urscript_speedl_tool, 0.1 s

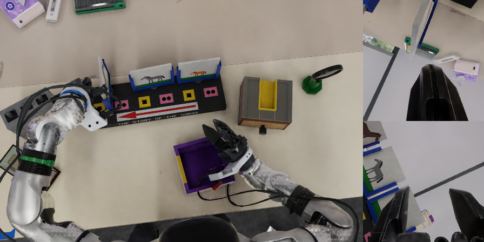R 68 810 223, -69 -32 65, 42 -91 0, 43. L -221 795 328, 3 70 71, -90 34 -29, 0. Camera 958, 0 96 28, 100 0 0

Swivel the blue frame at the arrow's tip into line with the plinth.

speedl(in_tool([-0.053, 0.014, -0.060, -0.09, -0.48, 0.47]), a=5) # right
rq_move(117) # right
speedl(in_tool([0.028, 0.037, 0.011, 0.22, 0.08, -0.62]), a=5) # left
rq_move(255) # left
